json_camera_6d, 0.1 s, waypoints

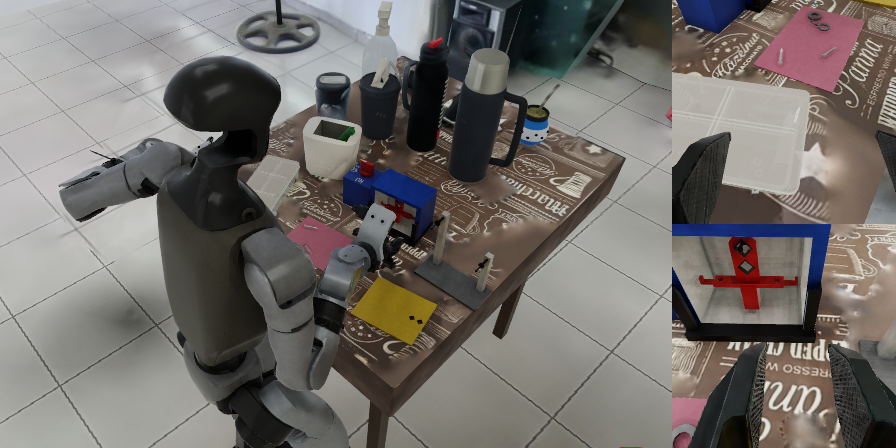R 106 24 1094, 54 -28 79, 81 43 -40, 30. L -210 -57 1159, 87 45 21, -18 69 -70, 79. Camera 864, 0 -70 -71
{"right": {"position": [0.106, 0.024, 1.094], "rotation": [0.225, -0.859, -0.459, 0.812, 0.426, -0.398], "gripper": 0.030}, "left": {"position": [-0.210, -0.057, 1.159], "rotation": [0.461, -0.571, -0.679, -0.184, 0.687, -0.703], "gripper": 0.079}}

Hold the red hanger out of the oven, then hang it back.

{"right": {"position": [0.097, 0.007, 1.132], "rotation": [0.206, -0.850, -0.484, 0.821, 0.419, -0.387], "gripper": 0.030}, "left": {"position": [-0.210, -0.058, 1.159], "rotation": [0.460, -0.580, -0.672, -0.178, 0.682, -0.710], "gripper": 0.080}}
